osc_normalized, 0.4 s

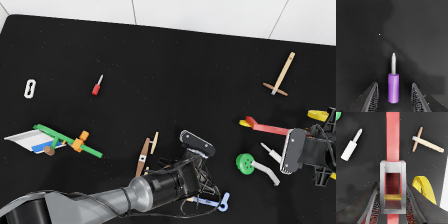R 313 -283 180, 52 2 -85, 85 -6 52, 23. L 247 -46 15, 23 -10 -97, -39 -92 0, 35. Camera 103 -8 800, 36 3 -93, 9 -100 0

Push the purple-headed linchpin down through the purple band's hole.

[0.000, 0.000, 0.000, 0.000, 0.000, 0.000, 1.00, 0.000, -0.001, -0.002, 0.012, 0.004, 0.001, 1.00]
